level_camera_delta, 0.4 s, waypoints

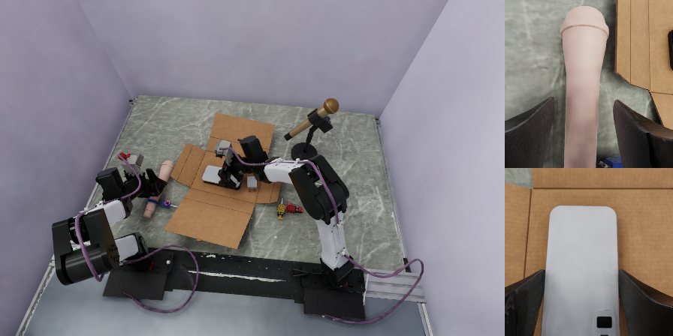R -90 884 515, -83 51 20, 23 1 97, 72. L -330 880 477, 34 48 81, 92 -34 -19, 57. Camera 924, 2 85 53, 100 -2 0

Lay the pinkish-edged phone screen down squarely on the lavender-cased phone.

R500504499500500500459 L508517522505500502501
